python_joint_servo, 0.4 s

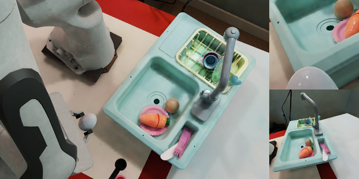R joints -25 3 -49 -157 30 115 -105, 133 -225 146, 26 66 -70, 81 -54 -21, 40. Camera 300 -257 828, -14 25 -96, 87 49 0
arm.servo_j([-0.444, 0.047, -0.857, -2.732, 0.521, 2.011, -1.835])
arm.gripper.move(0.040)

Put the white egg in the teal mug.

arm.servo_j([-0.749, 0.587, -0.700, -2.317, 0.642, 1.549, -2.354])
arm.gripper.move(0.037)
